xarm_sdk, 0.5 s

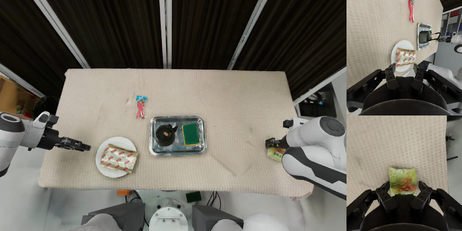R 367 -501 13, -1 -2 -100, -21 -98 2, 85. L 314 339 120, -8 -71 -70, -7 -70 71, 55. Camera 172 -27 876, 37 1 -93, 4 -100 0
right.set_servo_cartesian([367.3, -500.6, 13.1, 179.0, 0.2, -11.9])
right.set_gripper_position(848)
left.set_servo_cartesian([314.4, 338.6, 119.6, 134.8, 0.4, -6.2])
left.set_gripper_position(552)

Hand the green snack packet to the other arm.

right.set_servo_cartesian([369.7, -498.8, 8.9, 179.9, 0.0, -12.0])
right.set_gripper_position(850)
left.set_servo_cartesian([315.8, 339.8, 119.2, 134.9, 0.4, -6.3])
left.set_gripper_position(553)
